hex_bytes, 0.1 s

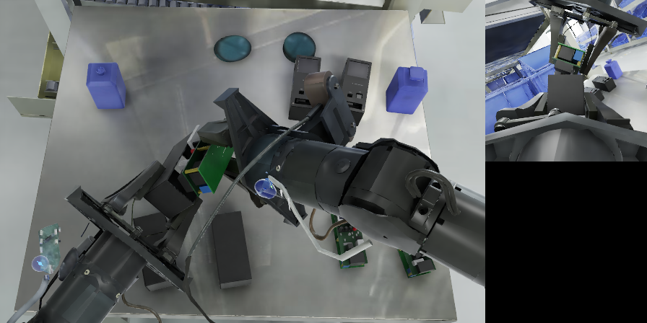R -12 498 237, -59 66 47, -45 -75 49, 34. L -70 532 204, 56 0 83, 70 53 -48, 40. Camera 712, 2 91 41, 100 -2 0

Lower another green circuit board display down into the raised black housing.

7FF7EC7F780B7F8805FFF800800800800800800FFF
